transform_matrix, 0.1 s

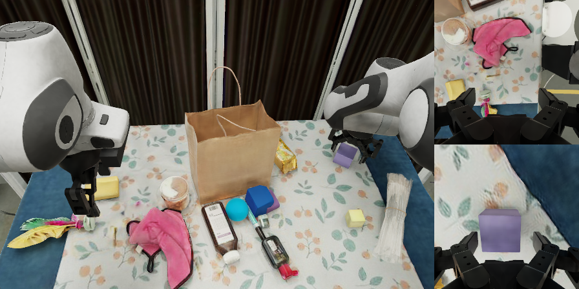R 612 -362 44, 0 0 -100, -55 -84 -1, 75. L 325 253 290, -3 0 -100, -100 -1 3, 85. Camera -9 29 818, 65 0 -76, 0 -100 0
right matrix: 0.835 -0.550 0.004 0.612 -0.550 -0.835 0.005 -0.362 0.001 -0.006 -1.000 0.044; gripper: 0.075
left matrix: 0.009 -0.999 -0.032 0.325 -1.000 -0.008 -0.004 0.253 0.003 0.032 -0.999 0.290; gripper: 0.085

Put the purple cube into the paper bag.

right matrix: 0.840 -0.542 0.004 0.624 -0.542 -0.840 0.005 -0.362 0.001 -0.006 -1.000 0.028; gripper: 0.035
